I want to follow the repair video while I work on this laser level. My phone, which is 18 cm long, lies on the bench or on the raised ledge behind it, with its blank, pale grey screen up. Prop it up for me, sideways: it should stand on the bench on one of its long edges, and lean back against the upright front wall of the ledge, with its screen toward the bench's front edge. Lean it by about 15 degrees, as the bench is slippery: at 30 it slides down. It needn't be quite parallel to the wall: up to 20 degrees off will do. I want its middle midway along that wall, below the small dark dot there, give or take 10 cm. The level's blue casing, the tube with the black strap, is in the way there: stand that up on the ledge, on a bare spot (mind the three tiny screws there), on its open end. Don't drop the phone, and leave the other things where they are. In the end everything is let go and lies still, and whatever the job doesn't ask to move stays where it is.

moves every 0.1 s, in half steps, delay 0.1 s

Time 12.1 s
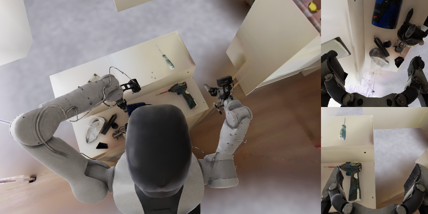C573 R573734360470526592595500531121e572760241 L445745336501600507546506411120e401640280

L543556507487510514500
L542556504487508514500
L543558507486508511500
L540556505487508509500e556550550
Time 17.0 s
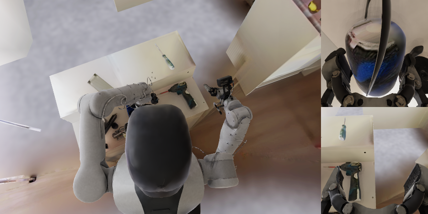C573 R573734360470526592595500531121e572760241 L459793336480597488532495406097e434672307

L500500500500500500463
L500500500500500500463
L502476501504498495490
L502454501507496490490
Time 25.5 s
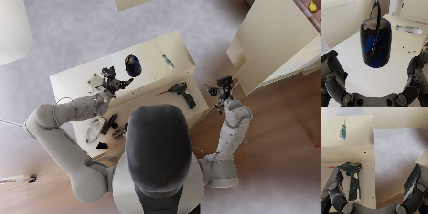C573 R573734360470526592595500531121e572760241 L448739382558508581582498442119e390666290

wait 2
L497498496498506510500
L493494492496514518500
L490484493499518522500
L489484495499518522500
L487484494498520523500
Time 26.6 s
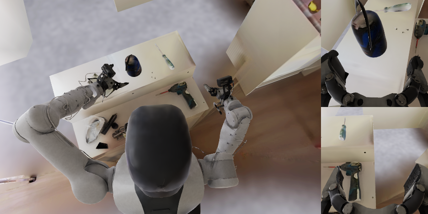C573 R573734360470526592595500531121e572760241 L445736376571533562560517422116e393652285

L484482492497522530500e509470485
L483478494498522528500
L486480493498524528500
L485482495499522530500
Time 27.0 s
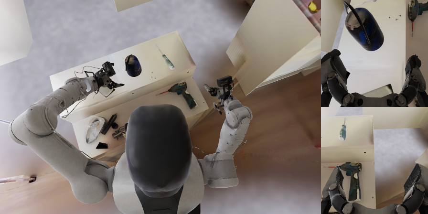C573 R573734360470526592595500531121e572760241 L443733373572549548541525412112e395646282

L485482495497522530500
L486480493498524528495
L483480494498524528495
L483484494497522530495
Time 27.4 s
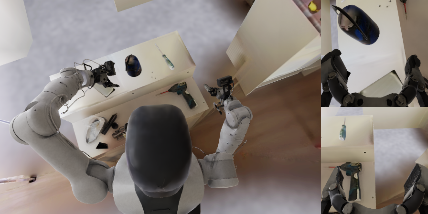C573 R573734360470526592595500531121e572760241 L440731371568565534519529406109e401641282

L482486496498522528500e515490500
L479496497498524528500e511498505
L478500501499524526500
L474512499496522527500
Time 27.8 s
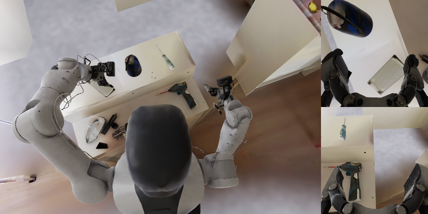C573 R573734360470526592595500531121e572760241 L435730369557579521496529404105e404639283

L469520501495522529500
L463530503495524529500
L460538506496522527500
L455542506496522527500
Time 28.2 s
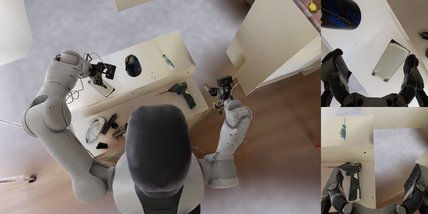C573 R573734360470526592595500531121e572760241 L428735368542590510474523406105e409641287

L455542506497524530500
L455542506497522530500
L458544505496522527500
L460540506495522524500
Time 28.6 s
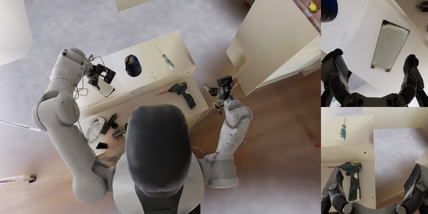C573 R573734360470526592595500531121e572760241 L418743368523597502454513412105e413646293

L467534504496518522500
L473528505498514519500
L486516502498508510500
L488512501498506508500
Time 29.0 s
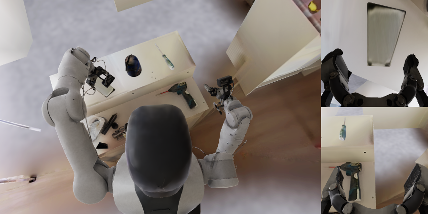C573 R573734360470526592595500531121e572760241 L412750369509600498443503418105e417650297

L486514502500508509500
L486514502498508508500
L488512501498506508500
L492510503499504506500
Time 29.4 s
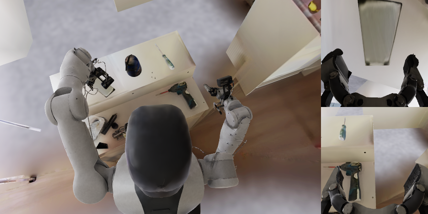C573 R573734360470526592595500531121e572760241 L409752369503600497439499421105e418652298

L492510503499504506500
L490510502499504506500
L492510503499506506500
L495508502
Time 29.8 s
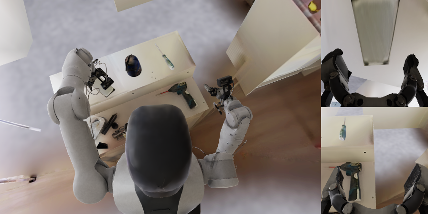C573 R573734360470526592595500531121e572760241 L407754369499600496436496423105e419653299

hold
hold
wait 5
L500504500
L500510500
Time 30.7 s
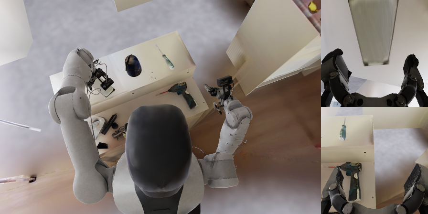C573 R573734360470526592595500531121e572760241 L407755369498600496435495424105e420654299

L503508499
L503508499
L504510500
L504510500
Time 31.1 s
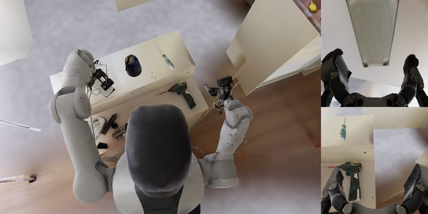C573 R573734360470526592595500531121e572760241 L406756369497600496435495424105e420654299

L504508500
L504510502
L504508500
L504508500
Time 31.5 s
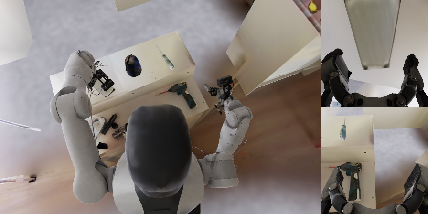C573 R573734360470526592595500531121e572760241 L406758369497600496435495424105e420655300

L504510500
L503514499
L503512499
L504512500
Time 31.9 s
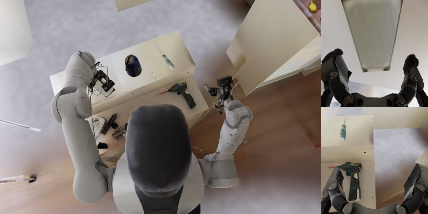C573 R573734360470526592595500531121e572760241 L406760369497600496435495424105e420657300

L504512500
L502514501
L502512501
L503512499
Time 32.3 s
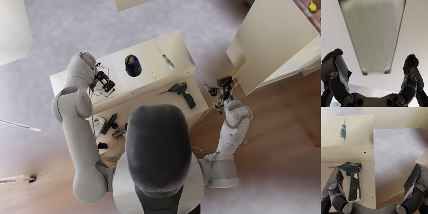C573 R573734360470526592595500531121e572760241 L406763369497600496435495424105e419658301

L503512499
L503512499
L502510501
L502510501
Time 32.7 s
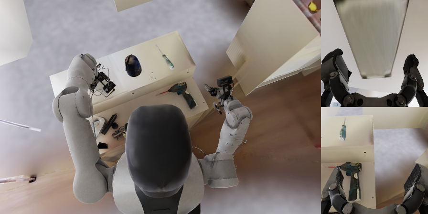C573 R573734360470526592595500531121e572760241 L406765369497600496435495424105e419659301

L502510501
L500500500
L500500500
hold
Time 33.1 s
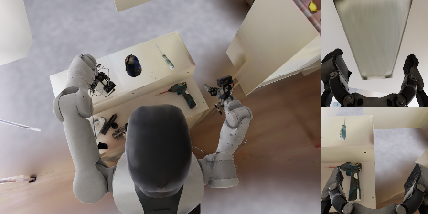C573 R573734360470526592595500531121e572760241 L406766370497600496435495424105e419660302

hold
hold
hold
L501496498500500500486
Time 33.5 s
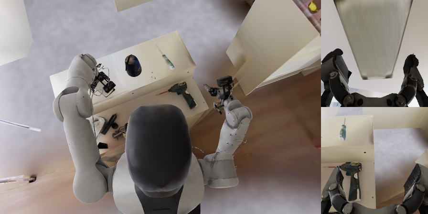C573 R573734360470526592595500531121e572760241 L406766370498600496435495424105e419660302

L501490498500500500486
L501492498500500500460
L500496500500500500460
L498500499499500502469
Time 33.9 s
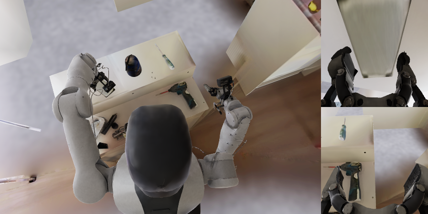C573 R573734360470526592595500531121e572760241 L407764370498600496435496424077e419659301

L499502497499500502477
L499502497500500500477
L499502497500500500477
R477494498490492502500 L502484496501498498490
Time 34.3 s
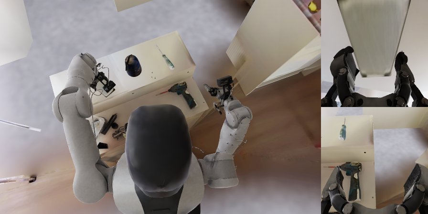C573 R573734360470526592595500531121e572759242 L407764370497600496435496424074e419658301

R455488497483486503500 L506466496504494495490
R444478498484482501489 L518456495508492493490
R442478497481480502489 L529456494511490490490
R437476497479478503486e576466549 L546462486513488486490
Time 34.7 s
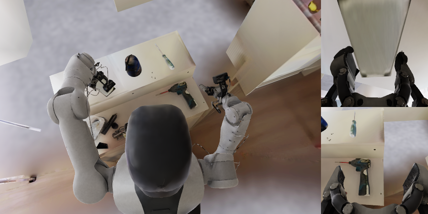C573 R564732358461536584592507540114e578757248 L409759369501600500438501421073e418653298

R433476497476476504492e586454551 L555464482515486483490
R460490497483484499495 L539474487510492487490
R461486499487486500492 L543482485512492488490
R444484496479482503493e550456550 L559486481516486485490
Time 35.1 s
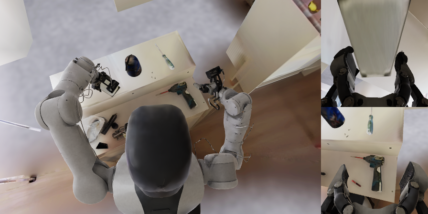C573 R553728358449547572585516550102e590751257 L417754366510599509446514417073e415644292

R454482499484484501500e557450538 L554486479511490485490e473474468
R459488498485486500492 L554486479511490485490e469478468
R444486496479482503492 L565486480517484482490
R453484498484484501495e528454544 L558488479513490486490
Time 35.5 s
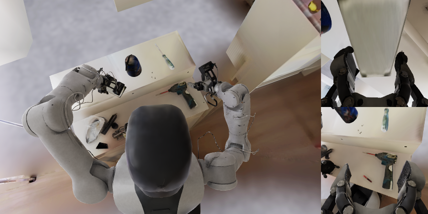C573 R542726356439555558578526557092e597743267 L428752363519596521457527414073e410638286

R453486500486484502492e532450541 L555488477511490485490
R446494497479482501492 L565484480517486483490
R453494498484486501495 L554488479513490486490
R448492498483484503491e499466544 L555488477511490485490e476496480
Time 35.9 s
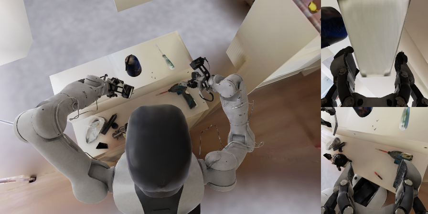C573 R532724356432560543570536562083e599735277 L440750359526591533469540414073e407635281

R436498495478480505492e496460551 L563486479517486483490e471500482
R452500499484486501495 L558488479513490486490
R446504497484486501492 L556490475511490485490
R435506494479482503492e479470545 L561486478515486483490
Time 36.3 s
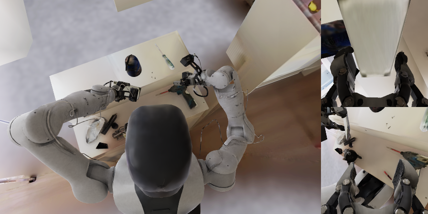C573 R520723355427563526562546564074e597730286 L450748355531584544481551416073e404635278

R443506495483484503495e487468538 L555490477511490485490
R447508500484486501491 L528496487505498494490
R435512496479482503492 L509500495
R439512494482482505495 L502498501
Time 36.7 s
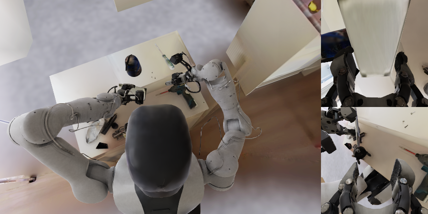C573 R508725354423563508553556564063e592725294 L458746352535578551490557419073e403635278

R443512495483484503491 L502496501
R441512494481484502492e467468538 L502496501
R444512496484484501495e468468536 L502496501
R471508502491492500500 L502496501
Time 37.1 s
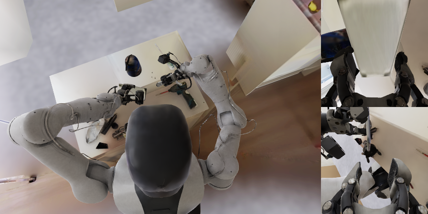C573 R496728352421561490543566561053e584721301 L458746352535578551490557419073e403635278

R474504499491494500492
R472504498490492502492
R470506497493492501495e487472518
R478506499494494499500e495470515
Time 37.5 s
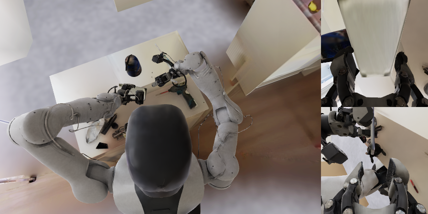C573 R490729352421559481539571559045e580718304 L458746352535578551490558419073e403635278

R484506501494496499500
R486504502
R487502499497496501500e498478510
R487500499497496501500e501470512
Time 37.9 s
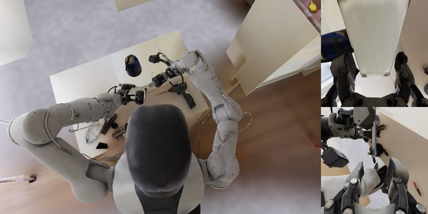C573 R486729351422557477536573557045e578714307 L458746352535578551490558419073e403635278

R492504503496498498500
R490504502496496498500
R492502498
Re507480503
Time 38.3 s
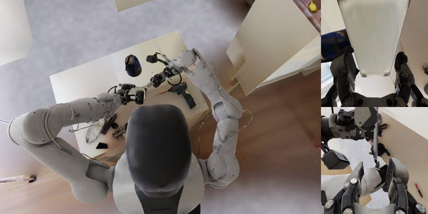C573 R484730352422557473535574557045e577711308 L458746352535578551490558419073e403635278

Re513482501
R505502504
hold
hold
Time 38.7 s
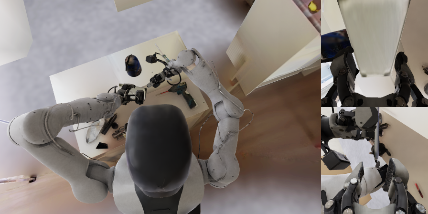C573 R484730351422557473535575557045e577709309 L458746352535578551490558419073e403635278

hold
hold
R489510495
R478518490
R471524486500500500494
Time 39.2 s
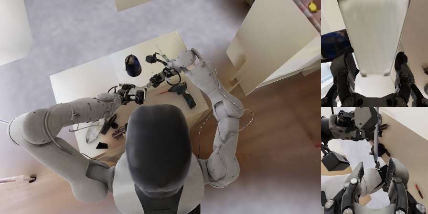C573 R483731351422557473535574557045e577709309 L458746352535578551490558419073e403635278

R471524486500500500494e499494502
R475520488e503488504
R490512493
R491508496500500500493
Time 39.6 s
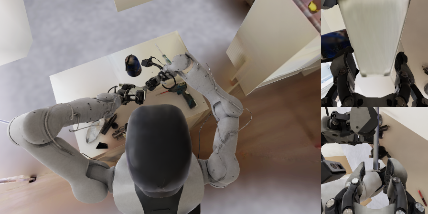C573 R478735349422557473535575557039e576709309 L458746352535578551490558419073e403635278

R488506497500500500493
R487510494
R487510494e501488503
R487512494e503486504
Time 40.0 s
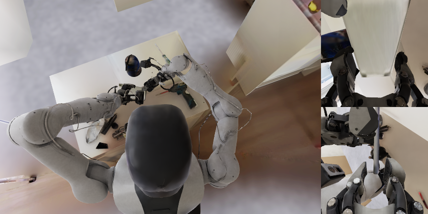C573 R475736348422557473535575556033e576709309 L458746352535578551490558419073e403635278

R491510496
R492506498
R495502497502500501468
R498500499500500500468
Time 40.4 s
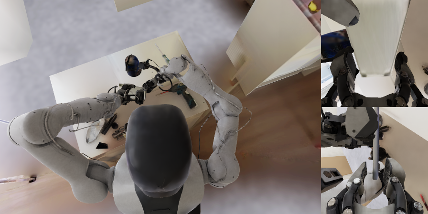C573 R474738347422557473535575557026e576707310 L458746352535578551490558419073e403635278

R500502500500500500481
R500500500500500500490
R500500500500500500490
R500500500500500500490
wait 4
L500500500500500500532
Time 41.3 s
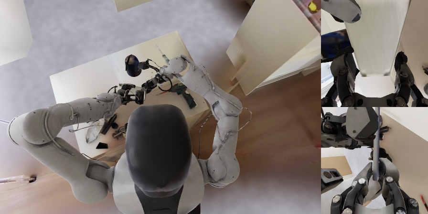C573 R473738347422557473535574557011e575707310 L458746352535578552490558419073e403635278

L500498500500500500532
L490478484500500500524
L480456467500500500506
R500502500 L475446460
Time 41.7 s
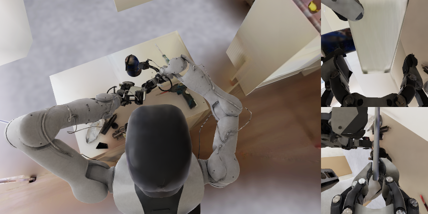C573 R473738347422557473535574557011e576707310 L457743350535578552490558419103e401633274

R499504497504498502490e505488503 L473444459
R499506497e505486503 L472444460
R499512497508494502490 L484466477e473496450
R495518496514492504490 L494488495e483504483
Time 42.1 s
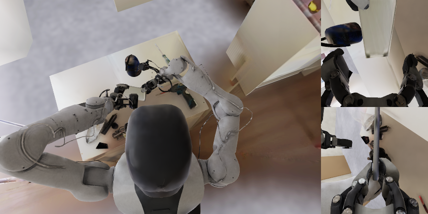C573 R473740347422557473533573559011e576706310 L452732342535578552490558419103e396628260

R492532489520490505490
R492540485522486504490
R491546481526482506490
R489548482528482506490
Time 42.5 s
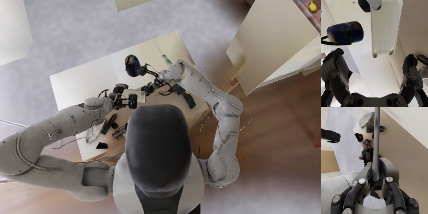C573 R472746345423559475525564573011e577708309 L452731342535578552490558419103e394629258

R490552480528482506490
R490552480530482507490
R489552482528482506490
R489552482526480506490
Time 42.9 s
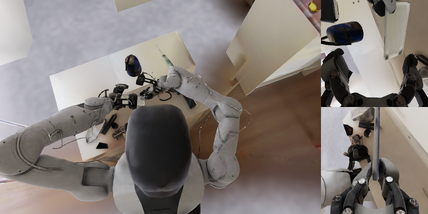C573 R470757342423560479512546588011e577712308 L452732342535578552490558419103e394629258

R487554490523482507490
R486558496523484507490e485536491
R489560506520488505490e478538490
R484550510513492506490
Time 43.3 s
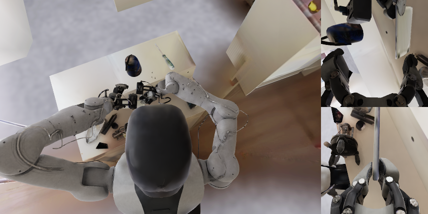C573 R468769341424562480498528596011e575717306 L452732342535578552490558419103e394629258

R486538511509494504490
R490530511505496503490
R493526510504498502490
R493522510504498502490
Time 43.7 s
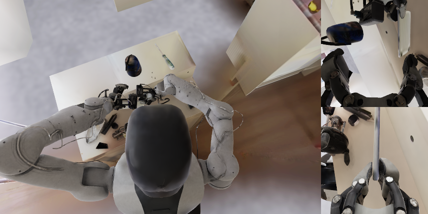C573 R467777344423561481493522597011e571721306 L452732342535578552490558419103e394629258

R492518507
R493514506502498501490
R496510505
R496508505501500503490
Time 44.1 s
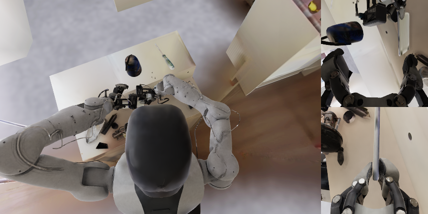C573 R466781346423561481492520598011e568723306 L452732342535578552490558419103e394629258

R496510505503500504490
R494510504
R494506504502498501490e490492507
R495500502e495490506
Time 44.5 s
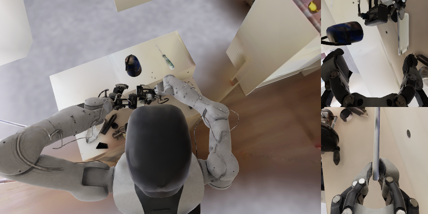C573 R465783346423561482491518598011e567723306 L452732342535578552490558419103e394629258

hold
R497496501
R496496498
R496496498
R498496499
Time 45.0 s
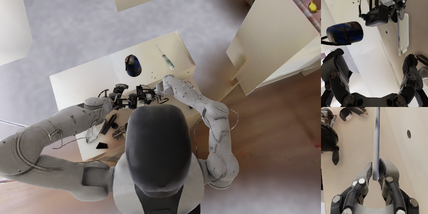C573 R465784347423561481491518598011e566722306 L452732342535578552490558419103e394629258

hold
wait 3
R498504504
R497510507
R496514509
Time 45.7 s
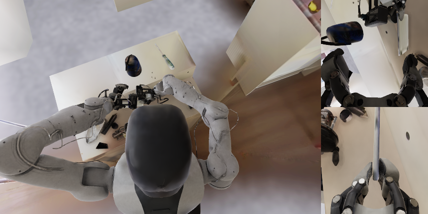C573 R465783347423561482491518598011e566722306 L452732342535578552490558419103e394629258

R497514507
R498512504
R500512500
R499510497
